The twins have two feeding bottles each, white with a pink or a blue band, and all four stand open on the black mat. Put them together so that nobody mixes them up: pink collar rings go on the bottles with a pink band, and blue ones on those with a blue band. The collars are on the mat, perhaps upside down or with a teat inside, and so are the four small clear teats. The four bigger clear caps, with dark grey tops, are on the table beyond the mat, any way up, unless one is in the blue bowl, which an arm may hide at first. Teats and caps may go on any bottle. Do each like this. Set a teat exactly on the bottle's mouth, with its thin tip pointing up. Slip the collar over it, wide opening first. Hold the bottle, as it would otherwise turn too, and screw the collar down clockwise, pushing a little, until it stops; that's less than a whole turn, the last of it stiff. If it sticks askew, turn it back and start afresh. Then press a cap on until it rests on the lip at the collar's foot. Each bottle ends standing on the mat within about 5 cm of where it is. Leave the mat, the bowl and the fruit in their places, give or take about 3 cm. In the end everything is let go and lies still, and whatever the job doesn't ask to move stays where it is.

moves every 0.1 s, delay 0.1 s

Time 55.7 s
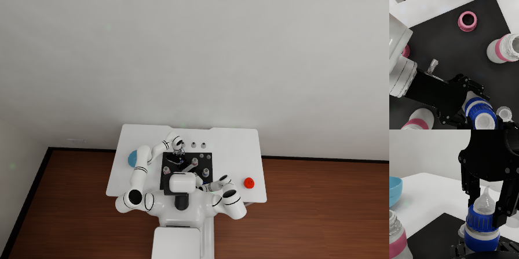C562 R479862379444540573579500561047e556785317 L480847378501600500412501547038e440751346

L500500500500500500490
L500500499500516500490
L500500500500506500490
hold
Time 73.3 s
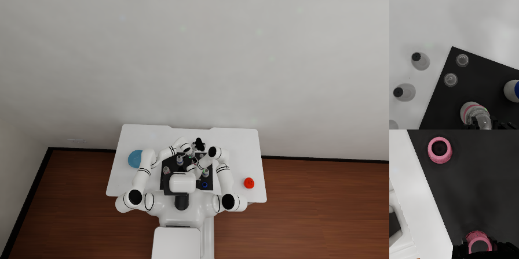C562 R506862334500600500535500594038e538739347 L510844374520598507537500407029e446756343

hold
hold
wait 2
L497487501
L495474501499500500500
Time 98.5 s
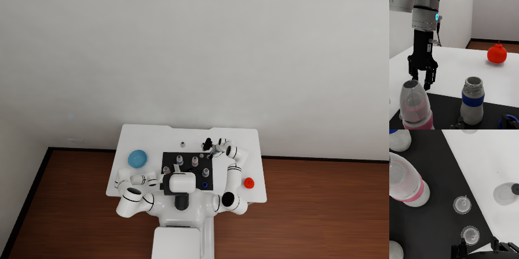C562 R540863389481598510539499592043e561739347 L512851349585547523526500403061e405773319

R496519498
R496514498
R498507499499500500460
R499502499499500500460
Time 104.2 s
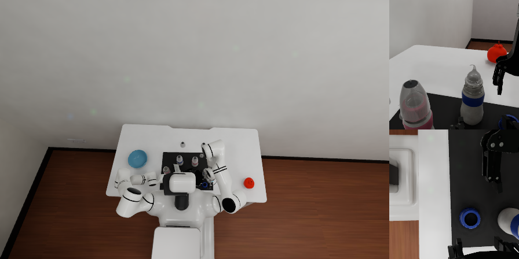C562 R535853333500600500502500600054e528719343 L512851349585547523526500403061e405773319

hold
R495508500
R489516500
R484523497
R485526496
R491526496
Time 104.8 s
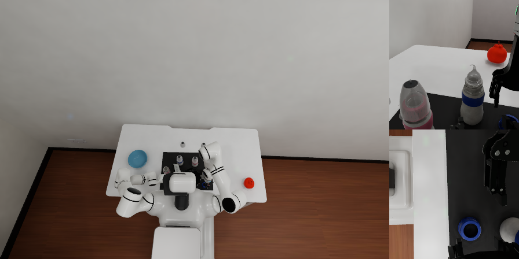C562 R530860334500600501502499600054e524725342 L512851349585547523526500403061e405773319

R497524495 Le499503494
R501518495 Le499504493
R501513497
R501506498500500500460
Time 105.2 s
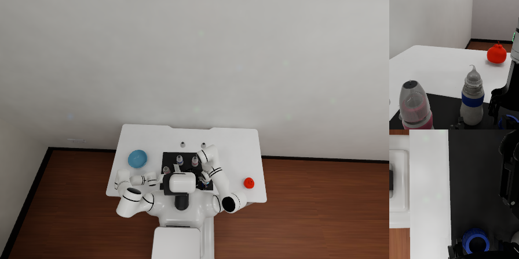C562 R528869333500600501502499600054e522733342 L512851349585547523526500403061e404774318

R501502498500500500460
R501500499500500500460
R501500499500500500462
R501500499500500500462
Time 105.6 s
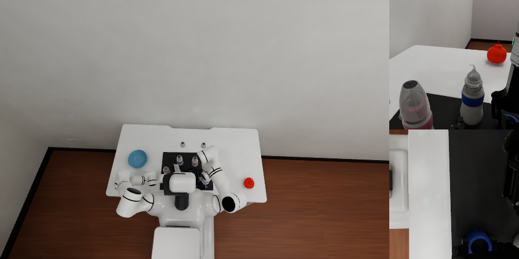C562 R528870333500600501502499600038e522734342 L512851348585547523526500403061e404774318

R502500498499500500462
R501489499
R500477501
R498464504
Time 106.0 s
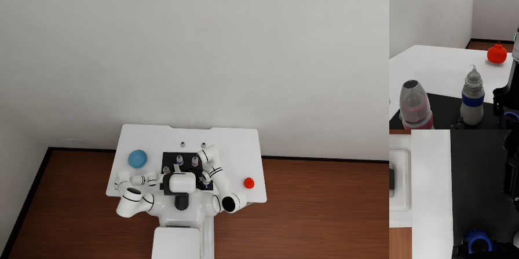C562 R529867332500600500502500600038e523731342 L512851349585547523526500403061e404774318

R498455507
R498447511500501500490 L506503501500498500500
R498443513 L512506502500496500500
R498444520501499500490 L518509502500495499500
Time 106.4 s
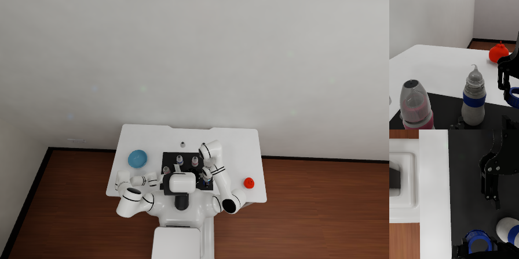C562 R529848334501600499502501600038e525713340 L513852349585547525528500404061e406776316

R498446525501497500490 L521511504500494499500
R499461536501494501490 L516508502500496500500e515516483
R500475543502491502490 L509503500e508509488
R501489535502493502490 L501502501
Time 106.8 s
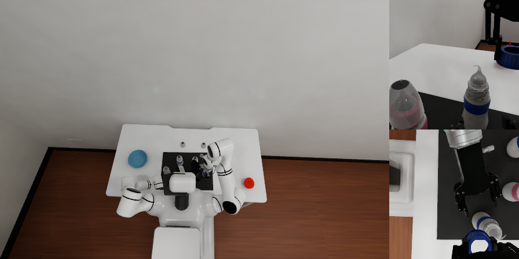C562 R530831345501600500495500600038e534695335 L520855350583547530534499406061e411782310

R502497523500495501490
R501500510
R500499504
hold
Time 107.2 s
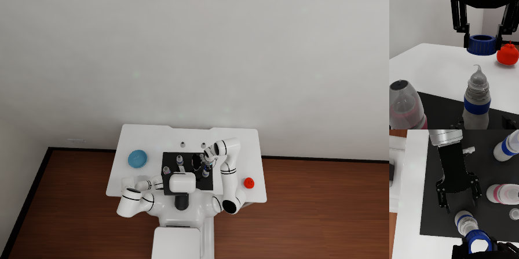C562 R531829353500600500489500599038e540695337 L520855350583547530534500406061e412783309

hold
hold
R499510501 L509505503
R500520501 L518510507500499500500
R501526499 L526511508
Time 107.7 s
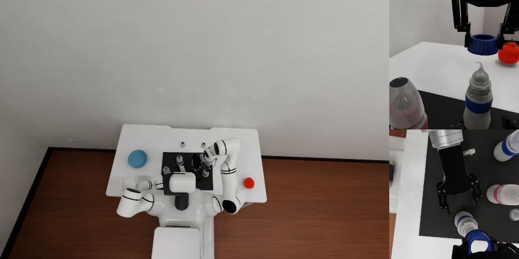C562 R530831354500600501489499599038e540697338 L522857351583547531535500406061e415784310

R501527498 L527511508
R501522499 L522509507
R501517498 L517505505
R501509500 L509502503500500500460
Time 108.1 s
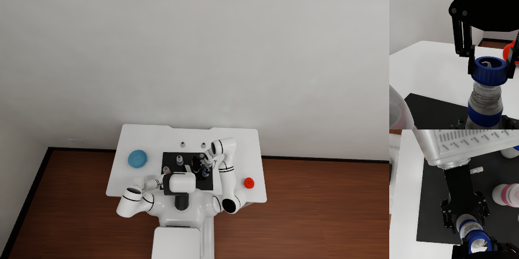C562 R530840353500600500489500599038e538704342 L530862354583547531535500406061e426786312

R501503500 L504500501500500500460
L501500501500500500460
L501499500500500500460
L501499500500500500460
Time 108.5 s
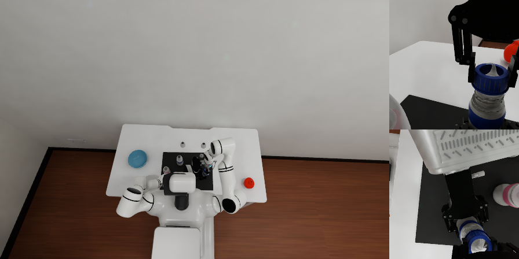C562 R530842353500600500489500599038e538706342 L532862354583547531535500406047e428786312

L501499500500500500460
L500501501
L500502500
hold
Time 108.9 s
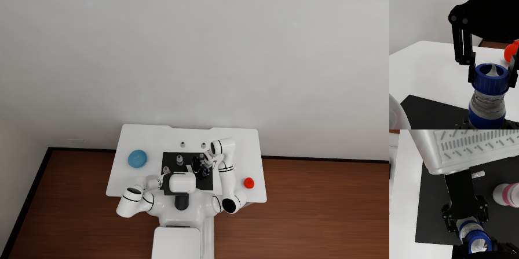C562 R531842353500600500488500599038e538706342 L532862355583547531535500406047e428786312

hold
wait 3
R500502500500502500490
R500505500500503500490
R500505500501510500490
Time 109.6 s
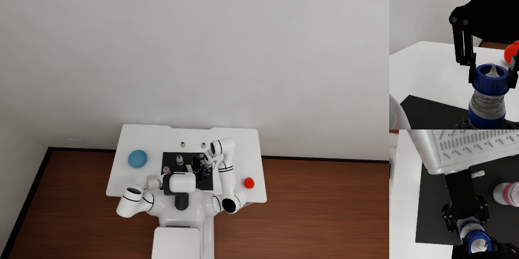C562 R531842353500600500490500599038e537706342 L532862355583547531535500406047e428786312

R500505500501516500490
R499505499500532500490
R499504500500547500490
R500504501500552500490
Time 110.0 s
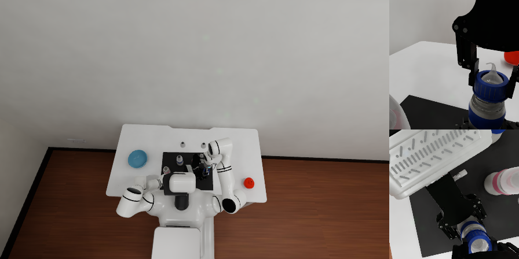C562 R531844353500600501528499596038e534708342 L532862355583547531535500406047e428786312

R500504500500552500490
R500503500500552500490
R500502500500552500490
R500502500500552500490
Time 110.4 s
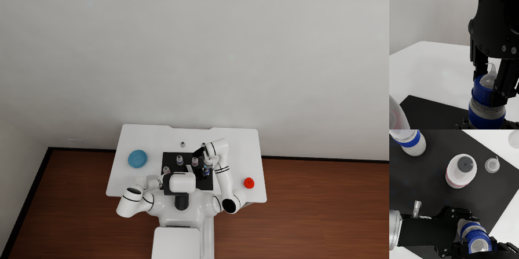C562 R531846354501600500588499548038e530710342 L532862355583547531535500406047e428786312

R500502499500552500490
R499501499500552500490
R499499499500552500490
R499499499500551500490
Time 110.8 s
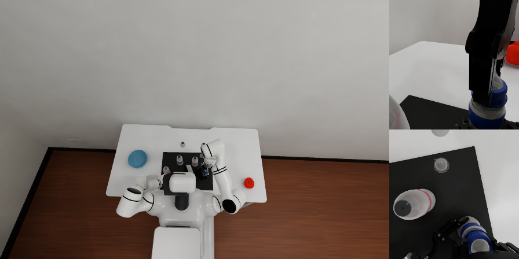C562 R531846354501600500596499470038e526711340 L532862355583547531535500406047e428786312

R499501499500552500490
R498503499500552500490
R498504499500551501490e494505498
R498504499500551501490e495505499
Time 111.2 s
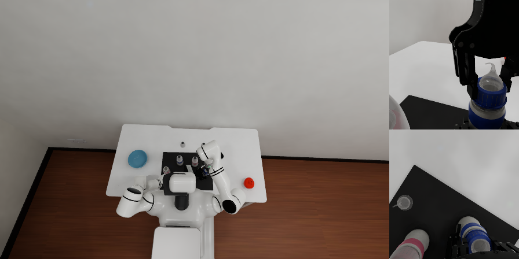C562 R531846354501600500546499411038e521713338 L532862355583547531535500406047e428786312

R498501500500552500490
R497499500500551500490
R497498500501551500490e493501496
R498500500501552500490e497502498
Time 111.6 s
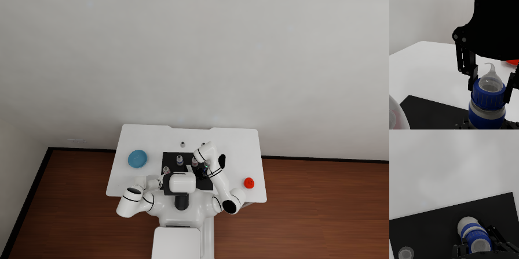C562 R532847353501600499470499405038e517715337 L532862355583547531535500406047e428786312

R497502501501552501490
R497503501501551501490
R498504501500552501490
R498502501500552500490
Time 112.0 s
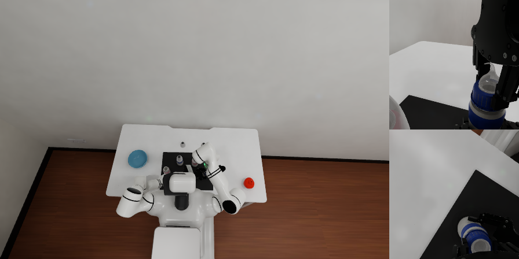C562 R531847353500600499411500454038e516716336 L532862355583547531535500406048e428786312

R500500500500500500490
R500500500500500500490
R500499500500516500490
R500499500500506500490
